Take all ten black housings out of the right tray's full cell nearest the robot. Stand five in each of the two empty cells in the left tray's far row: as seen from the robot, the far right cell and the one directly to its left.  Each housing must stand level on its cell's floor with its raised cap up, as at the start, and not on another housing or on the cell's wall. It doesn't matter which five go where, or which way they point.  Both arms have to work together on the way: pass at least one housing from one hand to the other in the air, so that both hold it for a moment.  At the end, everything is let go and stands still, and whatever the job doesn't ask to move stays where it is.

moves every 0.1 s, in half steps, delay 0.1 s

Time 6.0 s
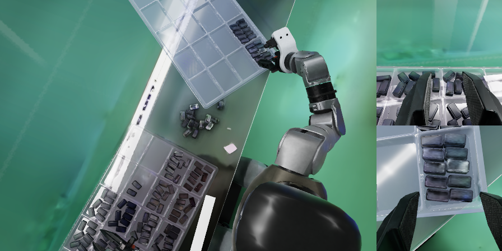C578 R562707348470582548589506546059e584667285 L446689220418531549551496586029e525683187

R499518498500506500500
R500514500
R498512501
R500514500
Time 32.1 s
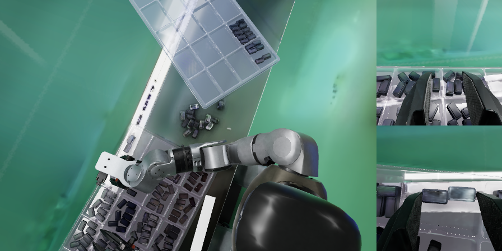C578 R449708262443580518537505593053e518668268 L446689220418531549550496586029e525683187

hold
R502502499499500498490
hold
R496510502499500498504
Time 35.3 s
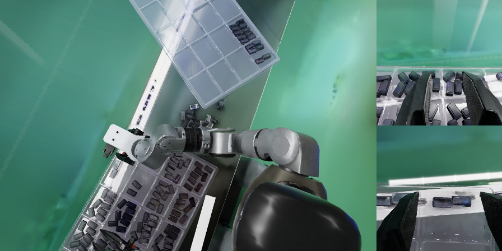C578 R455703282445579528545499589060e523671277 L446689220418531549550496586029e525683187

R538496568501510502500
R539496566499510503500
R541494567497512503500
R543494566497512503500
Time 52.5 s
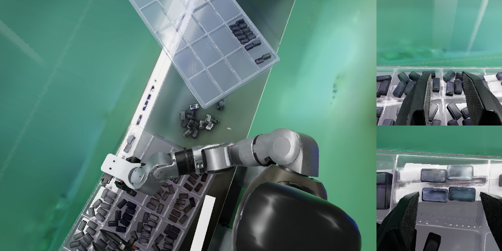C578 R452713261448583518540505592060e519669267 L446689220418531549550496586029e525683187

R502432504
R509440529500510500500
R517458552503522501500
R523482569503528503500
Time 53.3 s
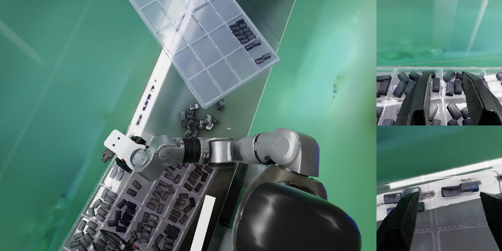C578 R457702278452581534558501581060e522671271 L446689220418531549550496586029e525683187

R532500580506532504500
R536498578506534504500
R539496577506536504500e518514501
R543496575503536503500e516512497
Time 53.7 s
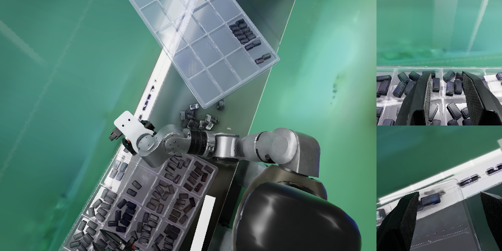C578 R462702291458579545573499569060e525673273 L446689220418531549550496586029e525683187

R546498578505536502500
R548498577505534502500
R550498576505534502500
R553498573503534503500
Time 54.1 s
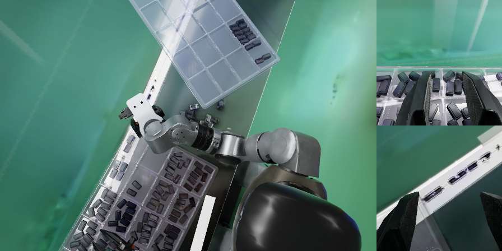C578 R469702304467577555585499553060e528675274 L446689220418531549550496586029e525683187

R556498569503534503500
R559498567503536501500e511508495
R560498565504536500500e507506492
R567500566504538498500
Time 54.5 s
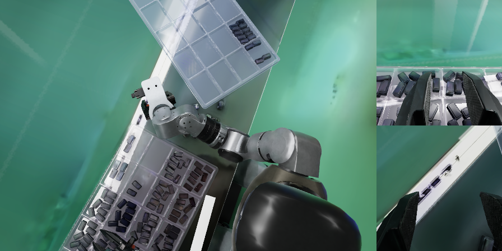C578 R478701316478575562594499534060e530676276 L446689220418531549550496586029e525683187

R569500565504538500500
R571502560504536500500
R572500557504536498500
R575500554504536498500e505504498
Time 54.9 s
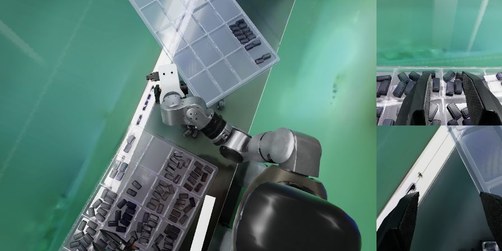C578 R490701327493574567599499511060e532677276 L446689220418531549550496586029e525683187

R576500551504538498500e502502495
R582502550505540498500
R579498548505536498500
R582498544504538498500
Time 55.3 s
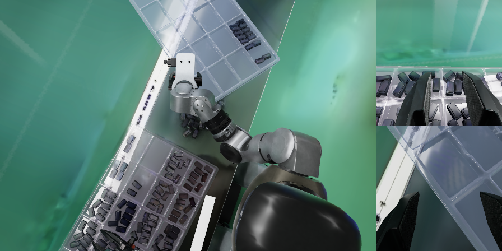C578 R501701335507573568600499491060e533677276 L446689220418531549550496586029e525683187

R584500541502538499500
R586502535502538499500e500500500
R589502532503538497500e497500499
R591504527502538495500
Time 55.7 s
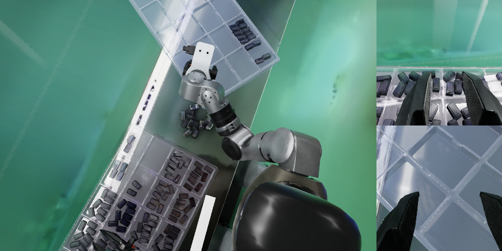C578 R515701341521573565595499469060e534678277 L446689220418531549550496586029e525683187

R589502527503538497500
R590504525504538498500
R592510519501540497500
R592514513498540496500e502498508
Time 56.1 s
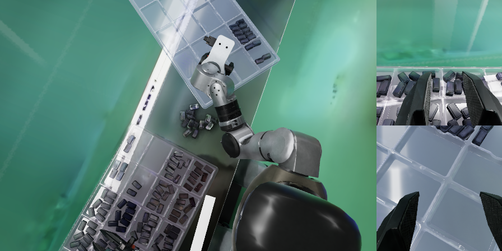C578 R531702346537572559585500447060e534677279 L446689220418531549550496586029e525683187

R593514510498540496500e498496510
R562510507500526496500
R559510504500522496500
R553508506501520497500
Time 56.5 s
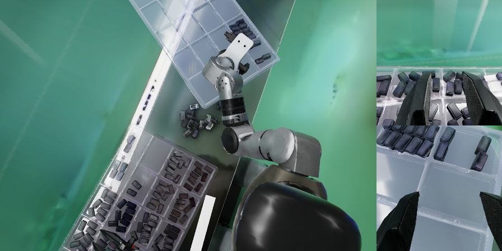C578 R542705347547572550574499433060e534677280 L446689220418531549550496586029e525683187

R555508506501522497500
R541506503501514497500
R535504504501512497500e495496504
R535502504501512497500e494496505
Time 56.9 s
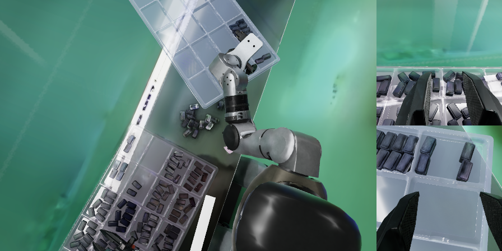C578 R548706347552573545566499425060e535677281 L446689220418531549550496586029e525683187

R536504501500512496500
R531504501500510496500
R526500504500508496500
R528500505500508496500
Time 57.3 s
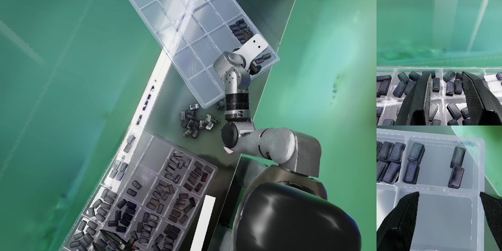C578 R552707347554573541561499421060e534676282 L446689220418531549550496586029e525683187

R526500504500508496500
R528500503502508495500
R521498503502504495500
R517496503e499498503
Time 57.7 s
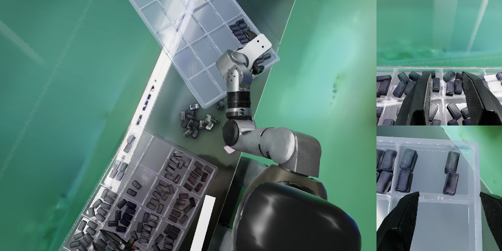C578 R555708347556573539558499418060e534676283 L446689220418531549550496586029e525683187

R512494503e496498502
R510496502
R508494503
R506494504
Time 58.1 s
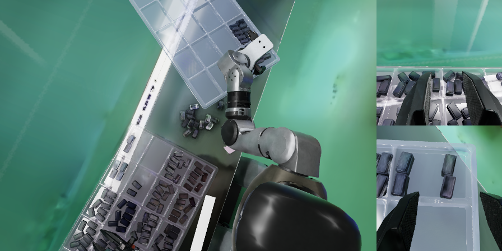C578 R556708347557573538557499418060e534676283 L446689220418531549550496586029e525683187

R506496504
R503496503
R503496503
hold
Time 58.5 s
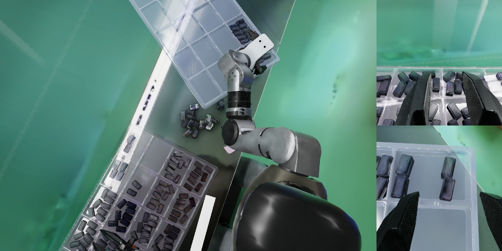C578 R557708347558572539557498418060e534676283 L446689220418531549550496586029e525683187

hold
hold
R500500500500502500461
R500500500500502500462
R500500500500500500476
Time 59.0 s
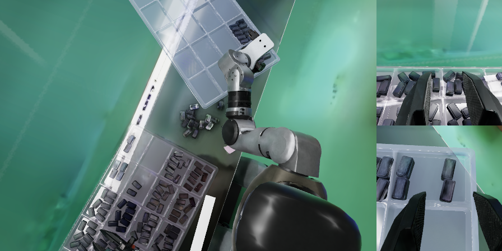C578 R557707348558571539557498418036e534676283 L446689220418531549550496586029e525683187

R497502499498500501494
hold
hold
hold
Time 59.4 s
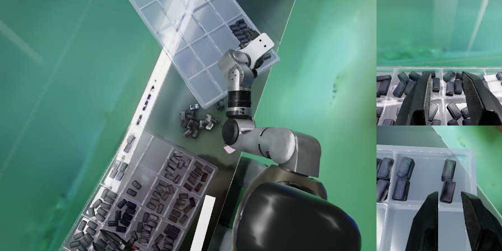C578 R557707348558571539557498418021e534676283 L446689220418531549550496586029e525683187

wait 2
R501508502
R503514501
R503516503501498502500
R503514503
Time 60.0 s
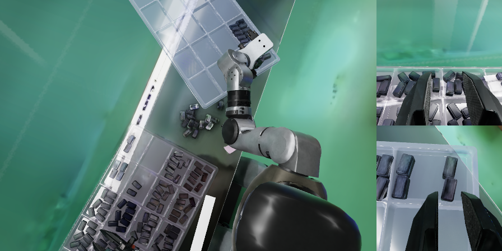C578 R557709348558572539557498418021e534676283 L446689220418531549550496586029e525683187

R504516500
R502520499
R504516498
R504512498
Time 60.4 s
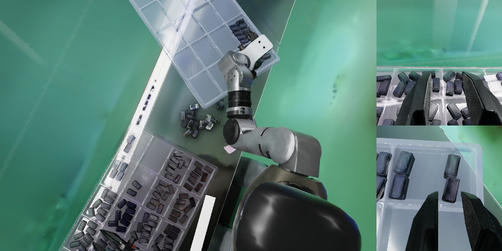C578 R557711348557572540558499419021e535676283 L446689220418531549550496586029e525683187

R504506498
R504504498
R504502498
R504502498
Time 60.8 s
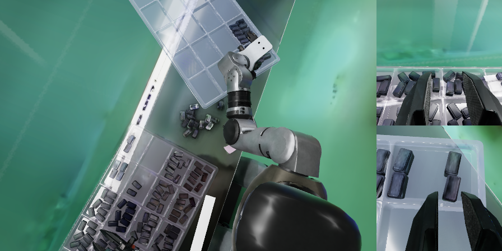C578 R557712348557572539558499419021e535676283 L446689220418531549550496586029e525683187

hold
hold
hold
R500502500500500500484
R500502500500500500484
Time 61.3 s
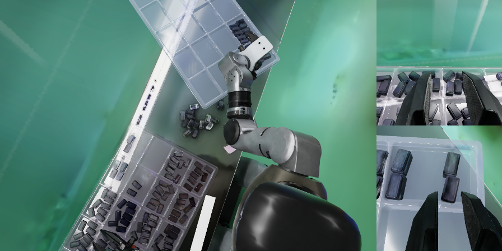C578 R557712348557572539558499418015e535676283 L446689220418531549550496586029e525683187

R500500500500500500492
R500500500500500500492
R500500500499500498492
R500492500
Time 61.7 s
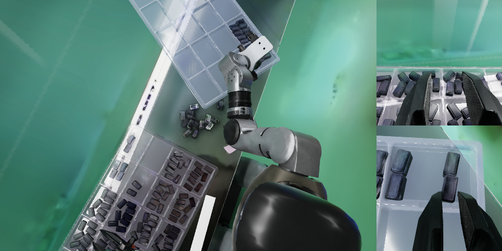C578 R557712348557572539558499418014e535676283 L446689220418531549550496586029e525683187

R500482500
R496454500
R493430503
R479432507503486501490
R471448509503472501490
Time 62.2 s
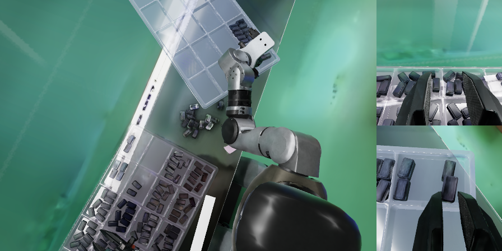C578 R557705348558572539558498419014e534676284 L446689220418531549550496586029e525683187

R455468507501460502490
R447478509500454500490
R441484511503452501490
R439486510503452501490
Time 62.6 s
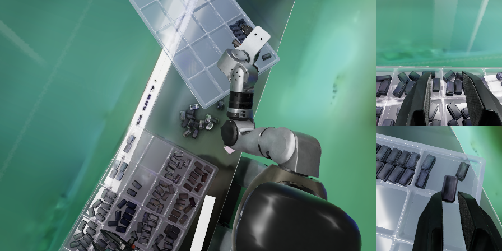C578 R550700349548572550574497433014e534676283 L446689220418531549550496586029e525683187

R438486509501452502490e498502495
R439486506501452502490
R440486499500452500490
R440486494502452499490
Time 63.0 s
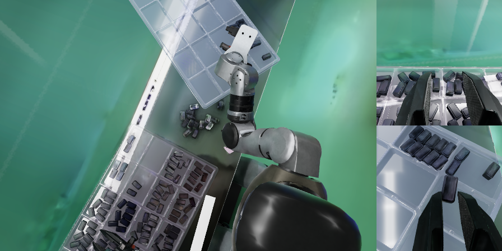C578 R541698350532572562590498456014e535677282 L446689220418531549550496586029e525683187

R438486489501452502490
R436486485501452502490
R442486483502452504490
R448488482503452503490
